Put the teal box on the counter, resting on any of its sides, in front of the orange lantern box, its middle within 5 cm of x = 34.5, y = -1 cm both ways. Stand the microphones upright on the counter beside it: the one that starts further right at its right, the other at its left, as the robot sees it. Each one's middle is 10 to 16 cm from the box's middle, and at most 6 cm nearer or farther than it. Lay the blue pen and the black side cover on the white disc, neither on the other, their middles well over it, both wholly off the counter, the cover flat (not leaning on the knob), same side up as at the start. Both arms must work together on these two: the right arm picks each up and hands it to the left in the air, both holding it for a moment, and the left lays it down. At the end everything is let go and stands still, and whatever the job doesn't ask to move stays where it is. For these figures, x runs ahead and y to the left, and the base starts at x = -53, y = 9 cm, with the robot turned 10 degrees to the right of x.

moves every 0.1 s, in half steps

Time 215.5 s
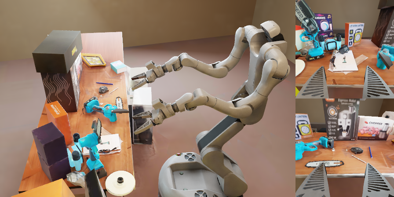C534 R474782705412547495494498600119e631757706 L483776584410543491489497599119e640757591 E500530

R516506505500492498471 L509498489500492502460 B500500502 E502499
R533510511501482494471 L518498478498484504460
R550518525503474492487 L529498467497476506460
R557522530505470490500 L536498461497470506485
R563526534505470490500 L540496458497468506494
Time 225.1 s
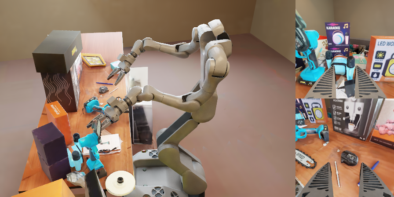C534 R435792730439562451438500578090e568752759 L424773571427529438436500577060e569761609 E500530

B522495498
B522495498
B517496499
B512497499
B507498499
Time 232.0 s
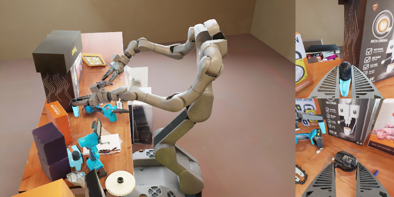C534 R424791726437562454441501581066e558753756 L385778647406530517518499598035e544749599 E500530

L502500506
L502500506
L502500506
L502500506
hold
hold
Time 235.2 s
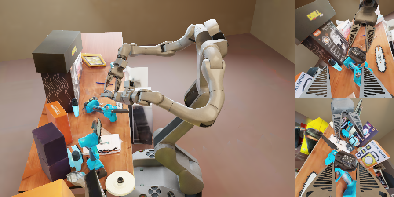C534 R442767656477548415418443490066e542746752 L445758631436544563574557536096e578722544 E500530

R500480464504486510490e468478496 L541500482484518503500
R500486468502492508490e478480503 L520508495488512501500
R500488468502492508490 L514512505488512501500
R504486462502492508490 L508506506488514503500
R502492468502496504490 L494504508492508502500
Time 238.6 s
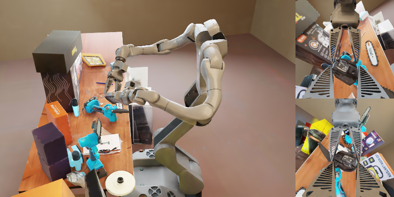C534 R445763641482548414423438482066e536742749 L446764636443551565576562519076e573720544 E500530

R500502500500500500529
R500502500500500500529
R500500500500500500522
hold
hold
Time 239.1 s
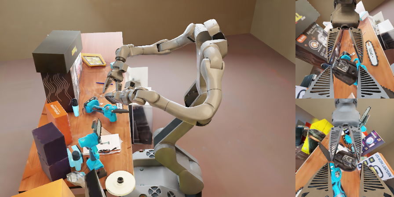C534 R445764641482548414423438482092e536742750 L446764636443551565577562519076e574719544 E500530

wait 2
R503492512 L511490486
R507486526 L521480473
R506484542498506498460 L536490462504494498490
R506490552496512496460 L542502452506488496490
R499504558494520492460 L545524446508482494490
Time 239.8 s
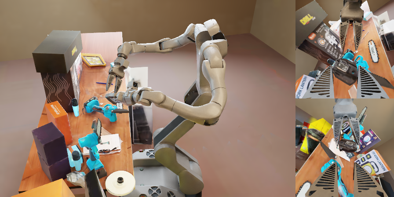C534 R445761649477547415422439487045e541742756 L449757625437547562573562527076e583716541 E500530

R497516560492524490483 L541538444508480490490
R497524558490528490491 L541548446511478488490
R497528558491530488500 L537542444512474491490
R499534556493530488500 L537540446514474491490
R497532556493530488500 L537540446514474491490
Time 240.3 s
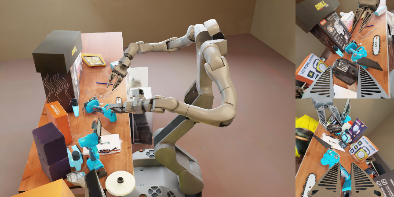C534 R442764664459544420418444512031e554745765 L456763608427545551568555548076e601719542 E500530

R497532554491530488500 L533534443514474493490
R497532554491530488500 L531532441514474493490
R499534554491530488500 L529532441512474493490
R499532554491530488500 L529528441512474495490
R500534552491530486500 L529526441514474495490e559530531
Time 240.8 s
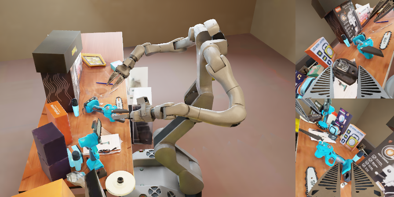C534 R439769677443541429420452536031e566747769 L461768594419544539558548566076e614724546 E500530

R498532552491530486500 L529526439514474495490
R498530552491530488500 L527524437512472495490
R498528552488530489500 L527524439512472495490
R498530552489530487500 L527524441514474495490
R498530552489532487500e533514490 L525522439514474495490
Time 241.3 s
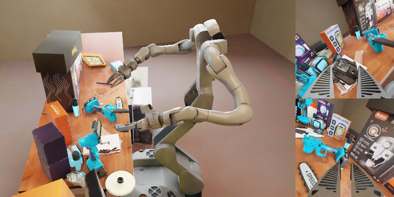C534 R436775693428542444430464562031e577751767 L467774576413544522540537584076e627729554 E500530

R496526552491532488500 L525522437512474495490
R498528552491530488500 L525522439512474495490
R496524552490530490500 L525522439512472497490
R496526550488530489500 L525520439512472497490
R494524550488530489500 L525520439514474495490
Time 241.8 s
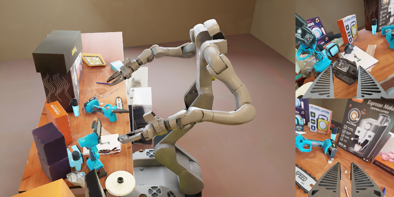C534 R434780706420545460446474580031e582754763 L472779560411546507522528594076e633733560 E500530

R494524552488530489500 L523520439514474495490
R494522552488530489500 L521518437512474497490e508528534
R494524550488530489500 L521516437512474497490
R492522550488530489500 L519514437512472499490
R490518550488532489500 L519514439512472499490
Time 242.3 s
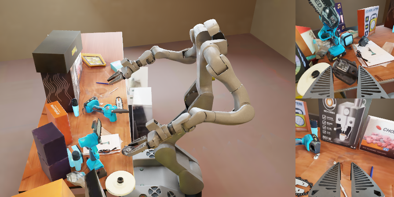C534 R431787721416550481470485594031e582761752 L479785542414550490498516599076e635739567 E500530

R490518552490532490500 L519514441512474497490
R490518550488530491500 L519514439512474497490
R490518550488530491500 L519516439512474497490
R490522550488530489500 L519520437514472497490
R493512526492518494500 L510510464508484498490
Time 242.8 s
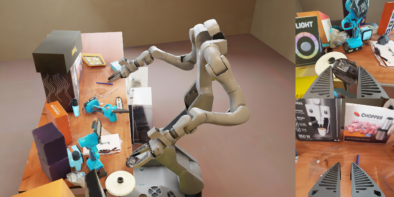C534 R429792735417556499495494600031e577764739 L484789526420555476476507597076e632745572 E500530

R493508522492516496500 L507508470508486500490
R493512530492518494500 L510510464508484498490
R493512530492518494500 L510512460508484498490
R495506514494510498500 L503504480504492500490
R496506510496508498500 L503504484504492500490
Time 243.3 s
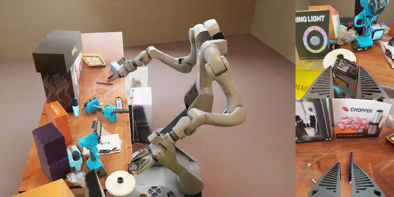C534 R428795741420559507507498600031e572765732 L486792519423557470466503594076e629748574 E500530

R497506516496510498500 L505504482504490498490
R495504516496510498500 L505504482506492500490
R497506514496508498500e488496503 L503502488504494500490
R497504514498508498500e488496509 L500504490504494500490
R495502516498506498500 L500504492
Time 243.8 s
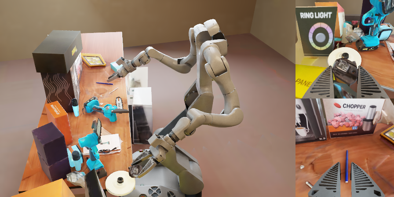C534 R428796745422561512514500599031e570764730 L488793514426559467460501592076e626750575 E500530

R494500508496506498500 L500502490504496500490
R496502508496506498500 L500502490504494500490
R498502504 L500500494
Re500500510 L498500498e504494492
Le504492490
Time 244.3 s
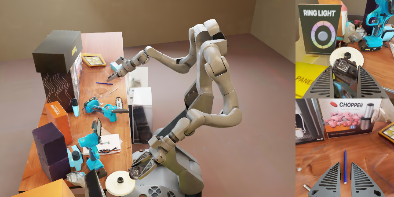C534 R427797746423562513517501598031e568764730 L488793513427559466457499590075e625751575 E500530

hold
R500500496
R500500496
R500500496
hold
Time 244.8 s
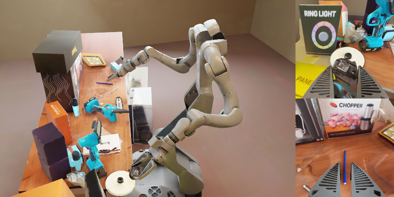C534 R427796746423562513517501598031e568764730 L488793512427559466457499590075e625750574 E500530

hold
hold
R496504500 L496504502
R492508500 L494506500
R492510502 L492506498
R490508504 L490506496
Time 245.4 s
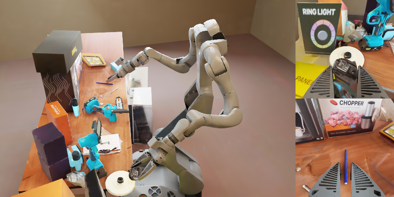C534 R426799746423563512517502598031e568764731 L488795512427559466457499590075e625750574 E500530

R488508505 L488504493
R488506507 L488504493
R492502508e497498520 L492500496
R494502506e501498522 L492500496e499492488
R496504508 L488502495e497492486
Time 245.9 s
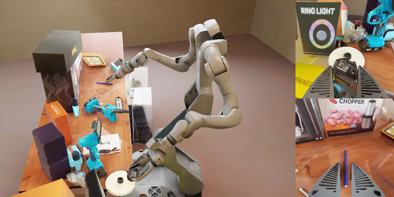C534 R424800746423562513517501598031e567764733 L485796512427559466457499590075e624750572 E500530

R496508504 L490508494
R496510502 L492508494
R496510502 L490506494
R496510504 L488504491
R496510506 L486504491
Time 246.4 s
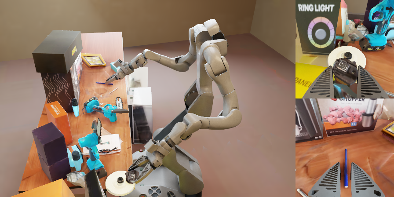C534 R423802746423562512517502598031e567764734 L484799511427559466457499590075e623749571 E500530

R496510506 L486504493
R498508506 L488502495
R498508504e503498512 L494498496
R500508504e503498512 L496496498
R500510506 L496496498
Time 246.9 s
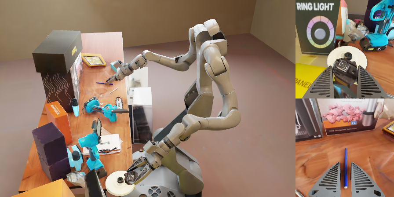C534 R423804747423562513517501598031e568763735 L483800510427559466457499590075e621750570 E500530

R500512504 L496496498
R502510502 L496496498
R500500500 L500500500
R500500500500500500500 L500500500
hold
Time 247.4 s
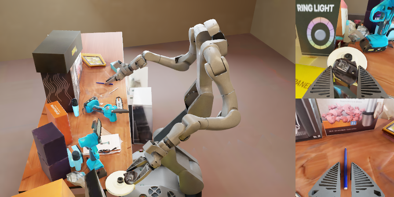C534 R422805747422562513518502598031e568763736 L482799510427559466457499590075e621750570 E500530

hold
hold
hold
R500502500500500500468 L502502500500500500514
R500502500500500500468 L502502500500500500513
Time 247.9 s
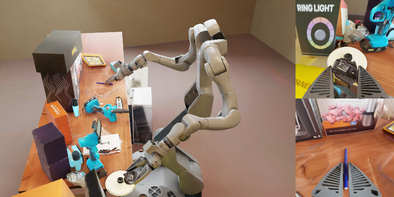C534 R422805747422562513518502598011e568763735 L482799510427559466457499590081e621750570 E500530

R500500502500500500487 L500502500500500500511
R500500502500500500492
R500500502500500500492
R500500504500500500492
hold
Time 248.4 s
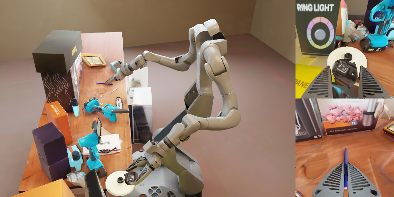C534 R422805746422562512517502598008e568763735 L482799510427559466457499590086e621750570 E500530

hold
hold
L508480502
L514462505
R502484500 L515448517498504500460
R504468500502500498492 L515444529496508500460
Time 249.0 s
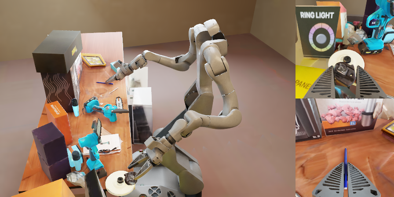C534 R423804748423562513518501598008e568763736 L484792512426558467459500591055e623748570 E500530

R507456476506490502492 L502456546492518502473
R506450454506480506492 L489472562490526504500
R511464440508470508492 L485480567488528503500
R513476437510466508492 L485480567486528503500
R513478441510466510492 L483480569486530503500
